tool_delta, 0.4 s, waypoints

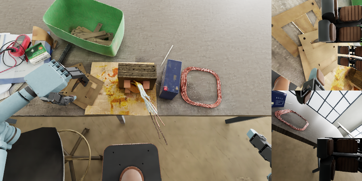R 402 385 13, -4 60 80, -100 0 -4, 145, tips -79 -43 124, -125 -204 91, -101 -217 86, -14 -82 62, 5 -92 53. L -229 502 199, 10 99 -8, 36 4 93, 52, tips -74 74 108, -81 136 115, -57 147 113, -12 83 61, 8 92 53. Camera 562, 2 93 37, 100 -2 0

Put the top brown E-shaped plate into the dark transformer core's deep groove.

L504500510500501500501r500500500l500500500
